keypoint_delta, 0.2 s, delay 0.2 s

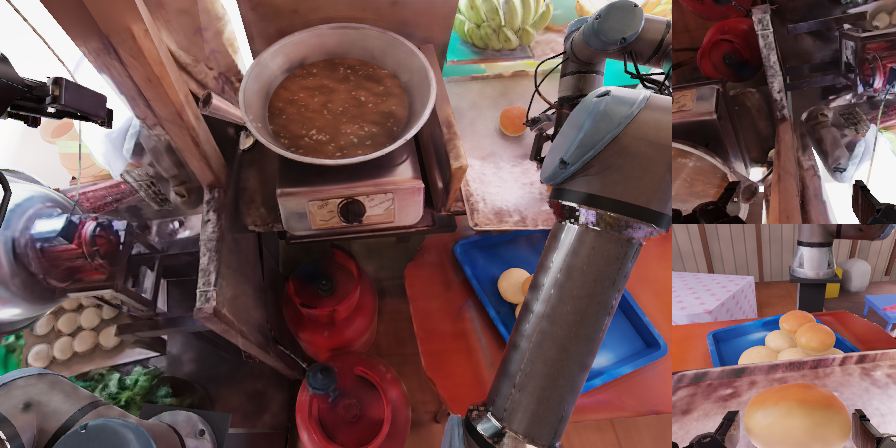R 445 702 449, -9 58 -81, -99 0 11, 87. L -338 345 336, 4 89 46, -100 0 8, 88. Camera 842, -4 88 47, 100 5 0

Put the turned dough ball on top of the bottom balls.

R498451463502561557496562573
